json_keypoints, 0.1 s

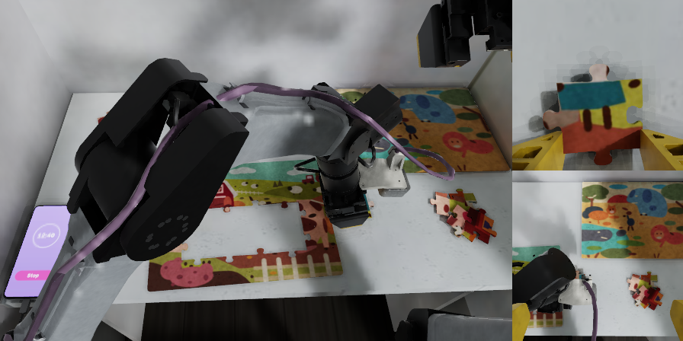R 277 -270 321, 49 0 -87, 2 -100 1, 94. L 260 -192 18, 0 -31 -95, -100 -2 0, 49. Camera -37 -8 571, 56 -4 -83, -5 -100 2
{"right": {"points": [217.8, -270.4, 426.0, 275.3, -212.8, 320.9, 277.8, -327.2, 321.9]}, "left": {"points": [259.9, -154.1, 131.9, 225.9, -192.5, 18.0, 295.0, -191.3, 18.0]}}

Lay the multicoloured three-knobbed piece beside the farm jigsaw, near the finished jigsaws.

{"left": {"points": [257.1, -156.9, 130.1, 224.0, -197.9, 17.6, 288.5, -197.3, 16.9]}}
